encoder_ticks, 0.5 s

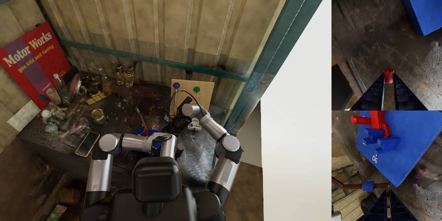R joints -89 -56 62 -71 -128 84 -69, 404 -56 99, -16 62 -77, 20 -74 -64, 7. L joints -111 26 -74 -99 98 92 -60, 274 -52 38, 11 13 -99, 76 -65 0, 17. Camera -115 -40 1040, 63 -4 -78, -6 -100 0
1032,1413,2750,1240,587,3003,1259,7,786,2340,1208,920,3165,3094,1367,17

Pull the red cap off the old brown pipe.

1032,1413,2750,1240,587,3003,1259,0,784,2336,1175,920,3156,3064,1359,0
